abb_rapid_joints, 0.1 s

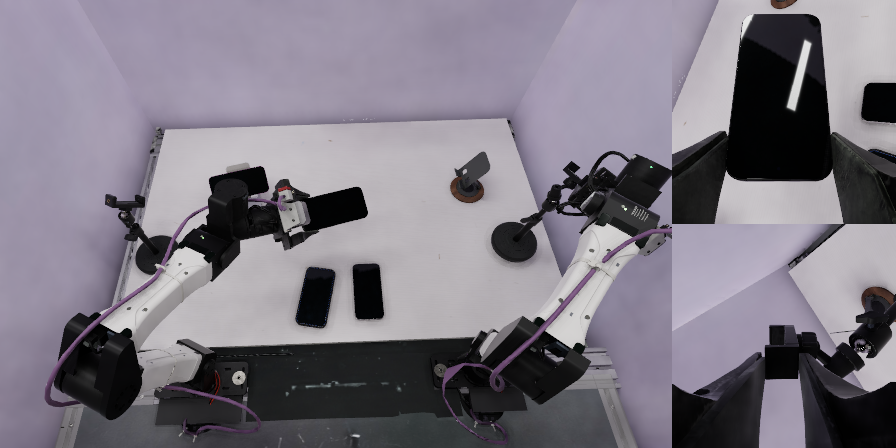R joints -41 67 77 -50 -1 101, 281 -500 310, 59 -48 -65, -35 57 -74, 24. L joints -27 69 46 5 41 37, 287 53 228, 35 -90 -24, -88 -23 -41, 71. Camera -185 7 963, 52 -1 -85, -3 -100 -1
T_ROB_R: MoveAbsJ [-40.6,67.5,77.4,-50.3,-1.1,100.8], vmax, fine, tool0;
T_ROB_R: g_MoveTo 23.9;
T_ROB_L: MoveAbsJ [-26.9,68.6,45.8,4.6,40.5,37.0], vmax, fine, tool0;
T_ROB_L: g_MoveTo 71.4;

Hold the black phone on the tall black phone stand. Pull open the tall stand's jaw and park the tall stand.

T_ROB_R: MoveAbsJ [-40.6,67.2,77.1,-50.0,-0.9,100.7], vmax, fine, tool0;
T_ROB_R: g_MoveTo 0.0;
T_ROB_L: g_MoveTo 30.5;
